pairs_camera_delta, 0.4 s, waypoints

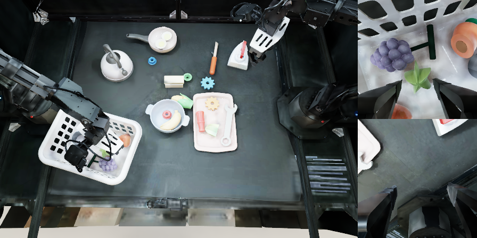R 260 -202 734, 0 36 93, 65 -71 27, 62. L -241 98 773, -9 51 85, -85 -49 21, 46. Camera 784, 0 -35 -94

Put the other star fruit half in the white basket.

R: position x=+0 y=+0 z=+0 rotation rx=+0.1 ry=+0.0 rz=-0.2 grip=+1 | L: position x=-6 y=-7 z=-11 rotation rx=+0.4 ry=-1.1 rz=+0.4 grip=+2
